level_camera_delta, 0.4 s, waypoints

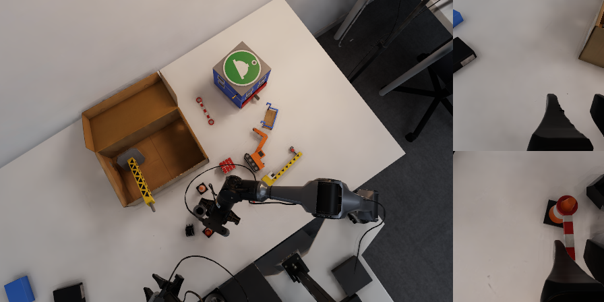R -40 1029 -73, -25 86 -45, -88 -1 47, 23. L -211 880 -240, -67 62 42, 54 2 84, 35. Camera 1088, 0 99 16, 100 0 0

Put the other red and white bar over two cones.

R512464520500500499499 L500500500500500500501
